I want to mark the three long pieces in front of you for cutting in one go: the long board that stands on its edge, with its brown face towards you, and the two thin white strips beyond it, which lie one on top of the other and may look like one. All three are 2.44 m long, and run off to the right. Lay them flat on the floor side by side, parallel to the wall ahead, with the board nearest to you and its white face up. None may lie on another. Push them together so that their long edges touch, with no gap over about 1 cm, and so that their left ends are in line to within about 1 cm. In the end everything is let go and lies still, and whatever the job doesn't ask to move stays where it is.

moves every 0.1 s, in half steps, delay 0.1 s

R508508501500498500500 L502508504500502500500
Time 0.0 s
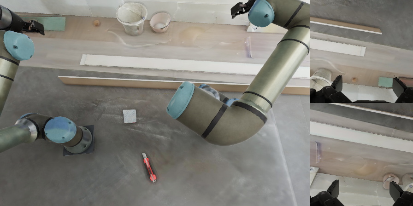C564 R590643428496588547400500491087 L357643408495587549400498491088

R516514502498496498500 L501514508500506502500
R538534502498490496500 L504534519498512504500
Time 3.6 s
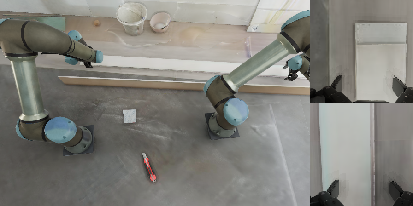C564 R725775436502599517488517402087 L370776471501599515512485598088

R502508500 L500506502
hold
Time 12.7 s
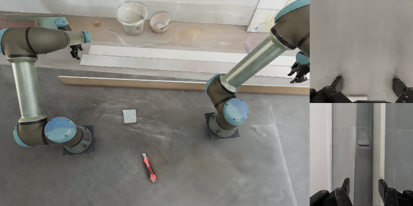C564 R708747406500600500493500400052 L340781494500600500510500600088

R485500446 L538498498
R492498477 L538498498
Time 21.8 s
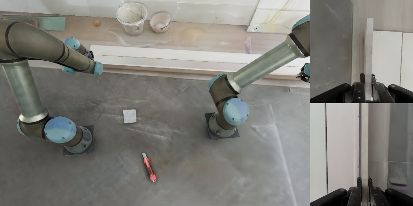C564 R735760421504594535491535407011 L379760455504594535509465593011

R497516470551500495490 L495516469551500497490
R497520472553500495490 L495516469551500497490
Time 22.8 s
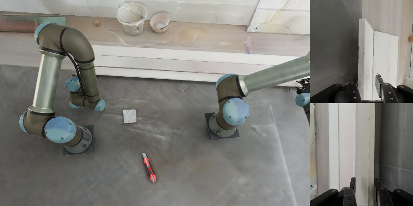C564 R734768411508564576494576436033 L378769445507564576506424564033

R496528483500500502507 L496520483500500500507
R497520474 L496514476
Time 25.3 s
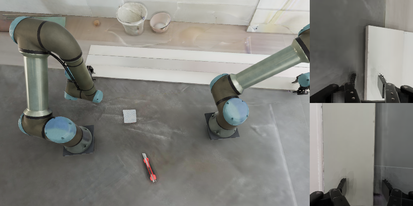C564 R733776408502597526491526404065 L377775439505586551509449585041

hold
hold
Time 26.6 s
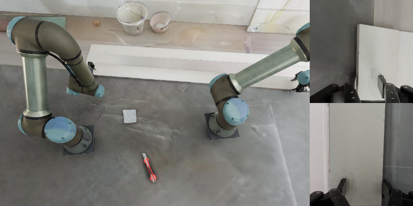C564 R734776413502597526491526404065 L377774448504586551509449586041

R504500522 L505500531
R502500522 L505500531
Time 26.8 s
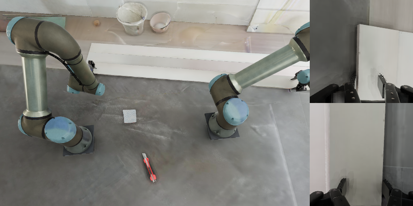C564 R734776415502597526491526404065 L378774450504586551509449586041

R502500522 L505500531
R502500522 L505502531
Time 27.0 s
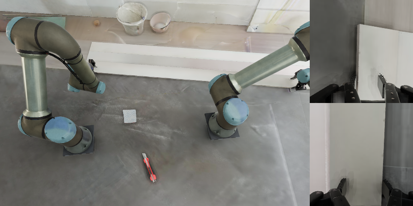C564 R734776417502597526491526404065 L378774453504586551509449585041

R502500520 L504502524
R502500516 L502504518
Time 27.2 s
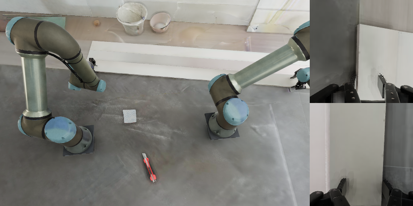C564 R734776419502597526491526404065 L378774456504586551509449585041

R501500510 L501504508
R499500506 L502502504
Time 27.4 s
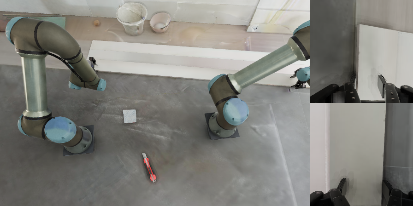C564 R735776420502597526491526404065 L379774457505586551509449585041

R500498502
hold
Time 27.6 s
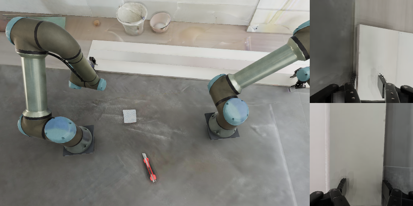C564 R735776420502597526491526404065 L379774458505586551509449585041

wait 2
R500494500 L502496496
R498490496 L501492494
R499468490 L499470488496500500506
R499448486 L499452486492500501506
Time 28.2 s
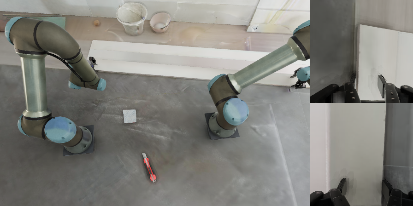C564 R734775420502597526491526404065 L379773457505586551509449586041

R501414492500502498511 L501416492482500502523
R502392500500502498511 L500396498474502501517
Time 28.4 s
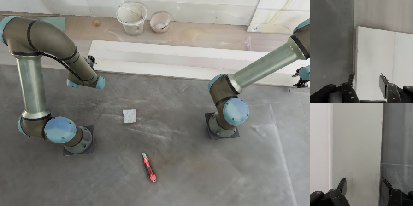C564 R734770418502597526491526404065 L378768455504588548509452587048

R503378508500504498519 L501378508470502501533
R503380510500502500509 L499382508470502503520
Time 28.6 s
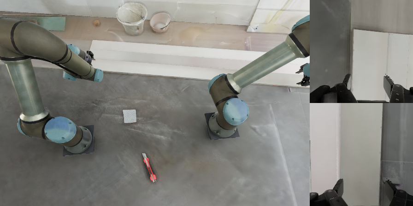C564 R734760419503596526490526404075 L379758455504592539510460591063

R503408508500502500511 L501410508478502504523
R503434506 L501436506484502502510
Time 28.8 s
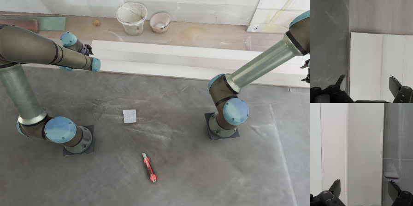C564 R734750419503596526489526404084 L379748456503595531511469595080

R502470504 L500474502492500501507
R502484502 L500488502
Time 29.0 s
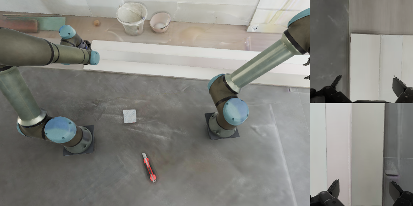C564 R734745420503596526489526404087 L379743457503596526511474596088

R502496500
R502496500
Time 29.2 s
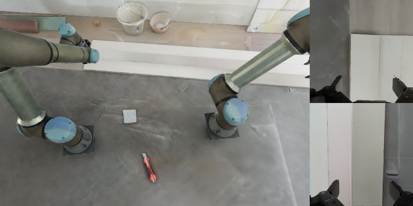C564 R734744420503596526489526404087 L379742457502597525511475596088

hold
hold
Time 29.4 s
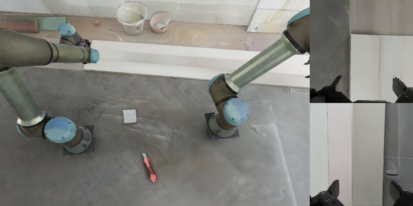C564 R734744420503596526489526404087 L379742457502597525511475596088

hold
hold
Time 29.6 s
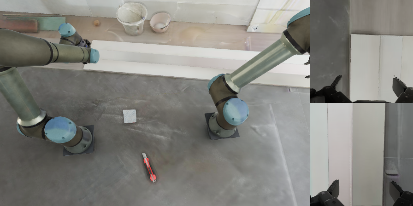C564 R734744420503596526489526404087 L379742457502597525511475596088

hold
hold
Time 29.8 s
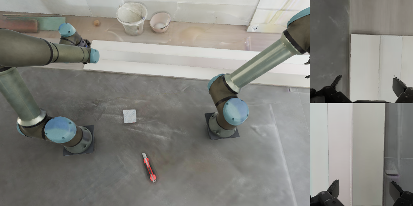C564 R734744420503596526489526404087 L379742457502597525511475596088

hold
hold
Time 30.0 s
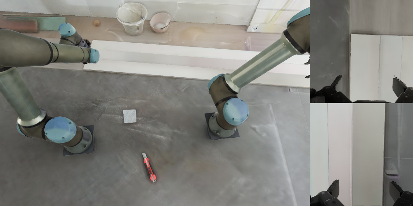C564 R734744420503596526489526404087 L379742457502597525511475596088

hold
hold
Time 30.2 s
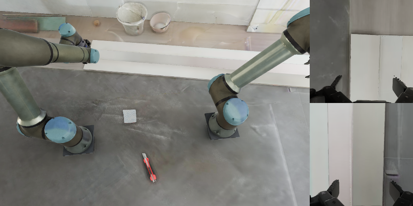C564 R734744420503596526489526404087 L379742457502597525511475596088

hold
hold
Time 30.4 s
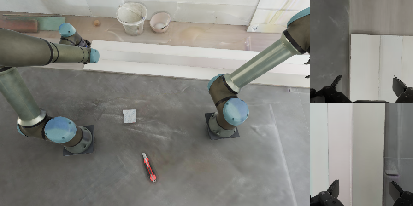C564 R734744420503596526489526404087 L379742457502597525511475596088

done
